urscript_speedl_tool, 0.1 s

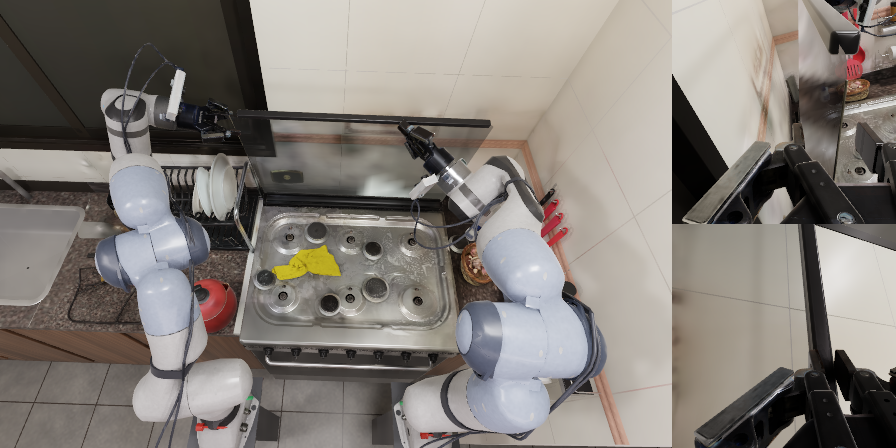R 205 689 745, -68 -28 68, 2 -93 -36, 16. L -272 746 798, 97 24 2, -3 22 -97, 45. Camera 1251, 2 85 53, 100 -3 0

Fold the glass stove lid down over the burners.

speedl(in_tool([0.000, 0.000, 0.000, 0.00, 0.00, 0.00]), a=5) # right
rq_move(255) # right
speedl(in_tool([0.000, 0.000, 0.000, 0.00, -0.02, -0.03]), a=5) # left
rq_move(240) # left
